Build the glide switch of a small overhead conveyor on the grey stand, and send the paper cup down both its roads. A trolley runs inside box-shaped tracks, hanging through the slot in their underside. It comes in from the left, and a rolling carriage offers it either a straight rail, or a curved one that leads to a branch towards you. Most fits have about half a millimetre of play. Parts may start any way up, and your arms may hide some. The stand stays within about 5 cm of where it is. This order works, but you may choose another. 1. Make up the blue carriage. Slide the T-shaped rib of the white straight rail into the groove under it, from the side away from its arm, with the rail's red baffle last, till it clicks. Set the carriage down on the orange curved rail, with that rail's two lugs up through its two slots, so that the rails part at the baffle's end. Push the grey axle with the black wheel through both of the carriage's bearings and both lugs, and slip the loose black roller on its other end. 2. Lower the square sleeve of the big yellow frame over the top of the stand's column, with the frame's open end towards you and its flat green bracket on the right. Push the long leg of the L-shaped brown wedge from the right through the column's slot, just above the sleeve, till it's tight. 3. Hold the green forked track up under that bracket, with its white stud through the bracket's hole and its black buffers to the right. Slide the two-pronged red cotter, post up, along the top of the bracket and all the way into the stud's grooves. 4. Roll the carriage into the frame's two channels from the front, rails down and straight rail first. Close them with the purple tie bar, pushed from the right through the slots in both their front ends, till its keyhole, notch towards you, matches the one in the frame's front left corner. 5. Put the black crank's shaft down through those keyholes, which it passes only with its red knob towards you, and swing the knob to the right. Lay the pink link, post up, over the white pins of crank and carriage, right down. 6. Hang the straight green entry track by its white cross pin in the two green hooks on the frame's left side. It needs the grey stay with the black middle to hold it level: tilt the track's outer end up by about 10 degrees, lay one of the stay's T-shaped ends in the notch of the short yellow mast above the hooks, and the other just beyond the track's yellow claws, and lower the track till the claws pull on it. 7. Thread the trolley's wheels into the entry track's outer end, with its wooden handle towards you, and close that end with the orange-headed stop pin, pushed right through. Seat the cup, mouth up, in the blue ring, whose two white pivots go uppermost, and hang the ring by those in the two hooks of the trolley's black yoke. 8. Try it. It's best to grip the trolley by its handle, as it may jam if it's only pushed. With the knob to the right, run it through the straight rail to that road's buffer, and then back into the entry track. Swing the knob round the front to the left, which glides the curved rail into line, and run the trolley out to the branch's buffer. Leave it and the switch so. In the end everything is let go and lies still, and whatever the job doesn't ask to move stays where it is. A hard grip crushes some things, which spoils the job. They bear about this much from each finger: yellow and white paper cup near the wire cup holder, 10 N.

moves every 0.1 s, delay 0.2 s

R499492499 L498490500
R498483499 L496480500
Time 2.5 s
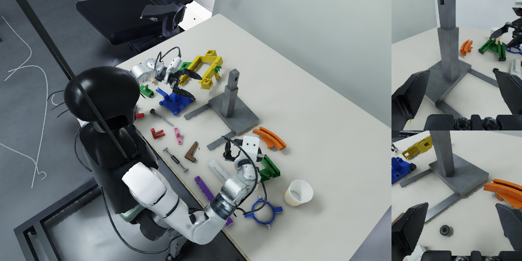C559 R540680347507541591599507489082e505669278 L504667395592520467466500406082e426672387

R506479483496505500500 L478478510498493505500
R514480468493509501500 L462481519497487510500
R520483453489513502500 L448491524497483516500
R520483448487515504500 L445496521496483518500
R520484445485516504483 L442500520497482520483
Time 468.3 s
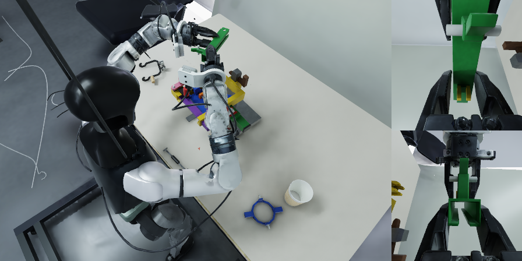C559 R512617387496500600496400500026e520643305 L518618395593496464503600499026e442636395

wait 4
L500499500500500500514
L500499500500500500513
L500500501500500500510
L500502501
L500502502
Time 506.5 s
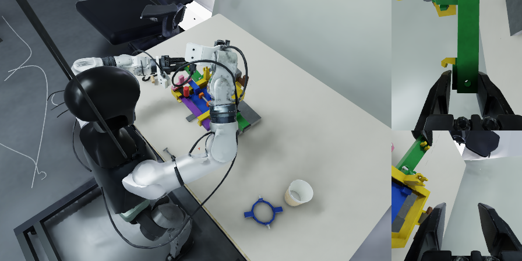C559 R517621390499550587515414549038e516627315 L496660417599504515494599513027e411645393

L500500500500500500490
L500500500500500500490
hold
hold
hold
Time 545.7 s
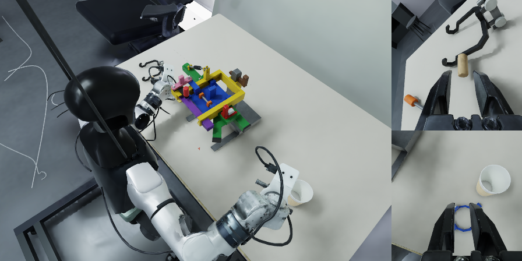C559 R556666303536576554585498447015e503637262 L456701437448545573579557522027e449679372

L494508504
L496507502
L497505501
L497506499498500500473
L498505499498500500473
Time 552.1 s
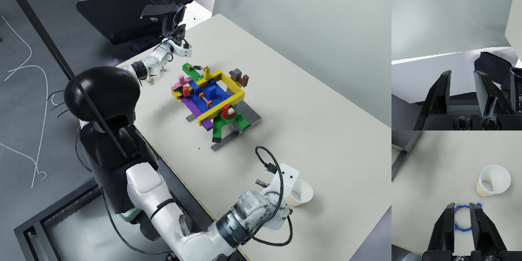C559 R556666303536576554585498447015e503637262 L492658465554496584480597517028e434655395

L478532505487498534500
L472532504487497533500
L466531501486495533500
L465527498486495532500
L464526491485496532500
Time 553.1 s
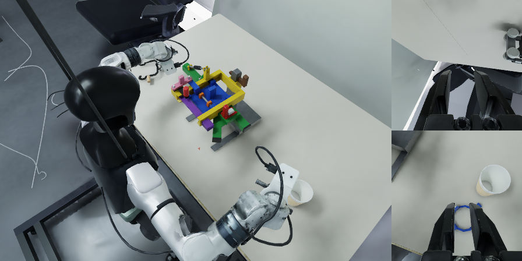C559 R556666303536576554585498447015e503637262 L471686456512573567404526489028e433646397

L472518471487498532500
L473517472488497532500
L473515473490497533500
L473513474491496533500
L473506482495494527500
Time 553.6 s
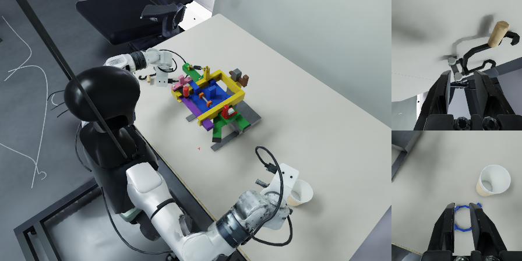C559 R556666303536576554585498447015e503637262 L460696443470579554405470492028e437647396

L478504486496494521500
L485501494498495511500
L491501498498495504500
L494499501499495499500
L495499501499494498500
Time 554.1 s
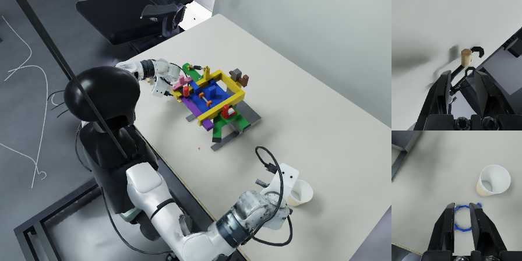C559 R556666303536576554585498447015e503637262 L453698437447568551419442494028e441650395

L496499501500495497500
L496500501500495497500
L498500501500496497500e501496500
Le502496500
hold
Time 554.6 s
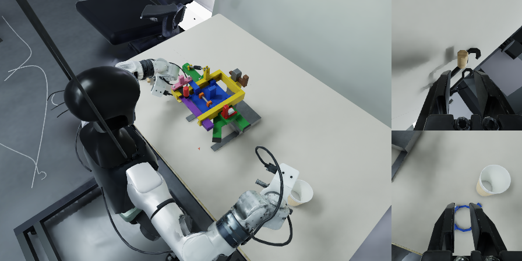C559 R556666303536576554585498447015e503637262 L452698437446568549419443491028e441650395

L498499501
hold
hold
hold
hold
L497505503499500500500
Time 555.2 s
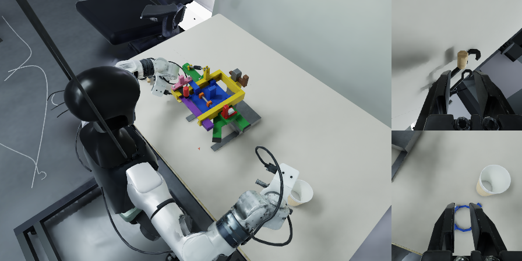C559 R556666303536576554585498447015e503637262 L452698437446569549419443490028e441649395

L493509505
L491509506
L491510505
L492508505
L493508504
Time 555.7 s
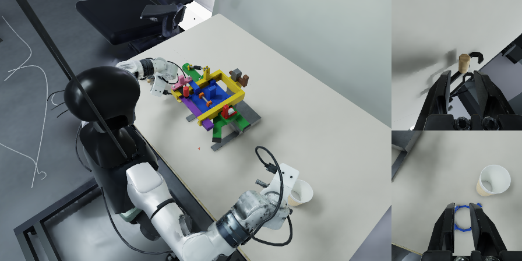C559 R556666303536576554585498447015e503637262 L450700439447570547418444490028e442650395

L494507504
L493506503
L493506503
L493506503
L494504503
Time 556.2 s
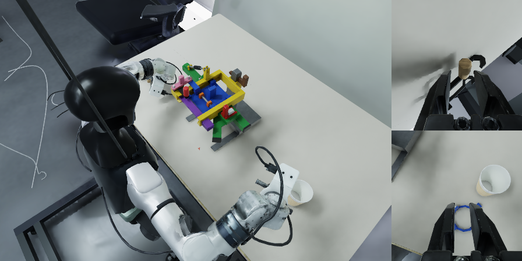C559 R556666303536576554585498447015e503637262 L448703440447570547417445490028e442651394

L496503501e504499499
L498502500500500502471
L499501500500499501471
L498501500500499501485
L498501500500500501487
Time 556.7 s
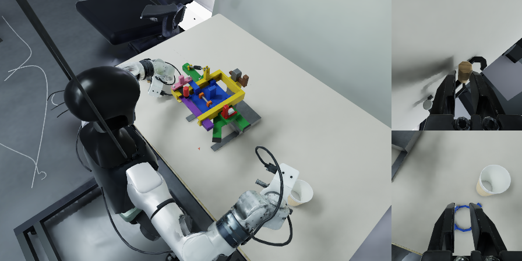C559 R556666303536576554585498447015e503637262 L447704441446569548418443490015e443651394

L499501500500500501486
L499501500500500501486
hold
hold
hold
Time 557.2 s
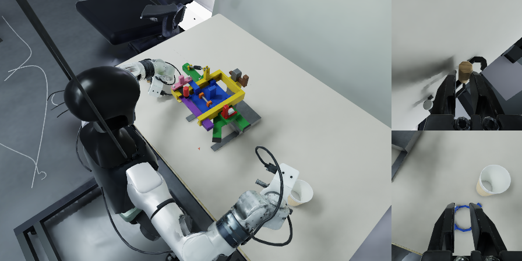C559 R556666303536576554585498447015e503637262 L447704441445569548419443489015e444651394

hold
hold
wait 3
R497498513500493495500 L500497500
R494495526499487491500 L500494500
R490490544498479485500 L500490500
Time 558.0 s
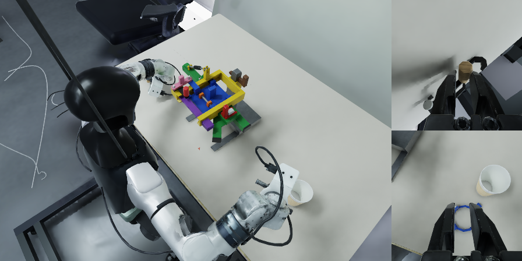C559 R556666304536576555586497448015e504637262 L447704441445569548419443489015e443651394

R487487554498475482500 L502487501
R485482559501473480500 L506486502500502498490
R484482558504473482500 L508487503500504496490
R483480557507475484500 L509489505500505495490
R482480554508476486500e517508517 L511491505499507494490
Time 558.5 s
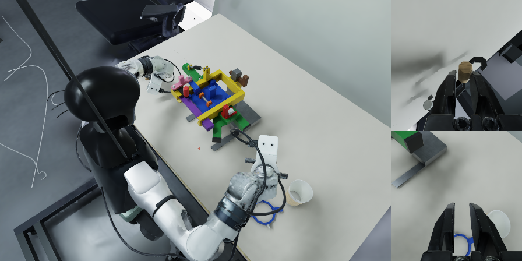C559 R551657327533565569594471482015e507635266 L446699442445569547419443489015e442648395

R480486550507477489500 L512492505499508494490
R480493545503478490500 L510492506499507494490
R478483544503479488500 L510492506500507494490
R474480544503479487500 L510493506500507494490
R471480542502480486500 L509492506500507495490
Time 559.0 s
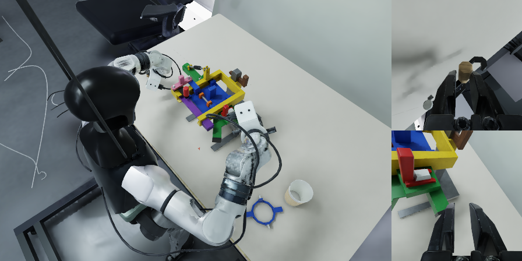C559 R540644353513547587587452513015e514636277 L449697444455574549414449498015e440645396

R468479542501480484500 L511493505499508494490
R465480542499481482500 L511493505499507494490
R465482542498483481500 L508493505499507494490
R466485544497485479500 L512491505498509492490
R466489546497487478500 L512488506497511490490
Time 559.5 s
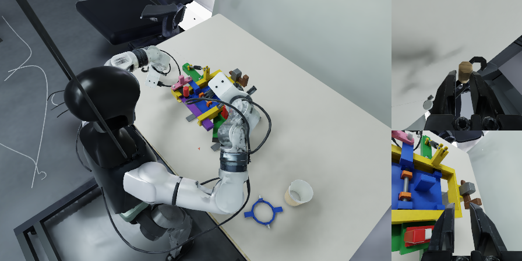C559 R524633372495543590564432535015e519635294 L451696446465579551411456507015e438642396

R469493548497490476500 L518482501493518484490
R470496549497491474500 L518476498489522480490
R472496551499492470500 L518472486485525477490
R472498552500493467500 L515473474481525477490
R479499542502495471500 L506472466479520476490
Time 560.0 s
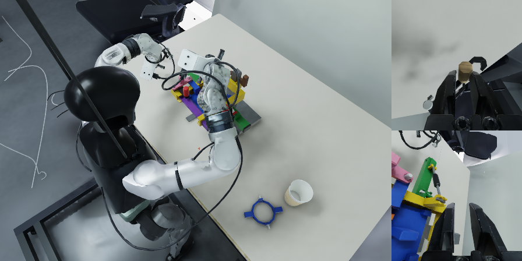C559 R507628394493547588527416547015e516628313 L458688446498590544408482534015e433636396

R485497532503497475500 L510474457476519475490
R497497517502500486500 L521488458478518473490
R499496508501500492500 L530501463481516471490
R502496502501500497500 L534507470486515467490
R499496501 L537504473489514464490
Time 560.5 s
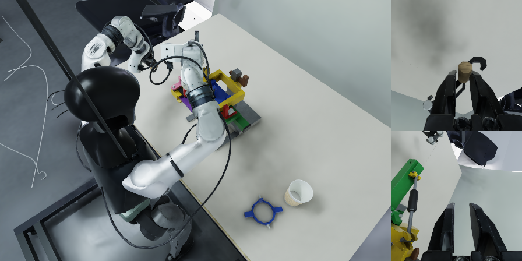C559 R500629406502547588499412547015e510624325 L461682431539591509420530552015e424632395

R499495501 L533493474493515462490
R500495501 L529484473495515462490
R499496501 L523482477498511473490
L522485480500508484490
L517487487500504491490
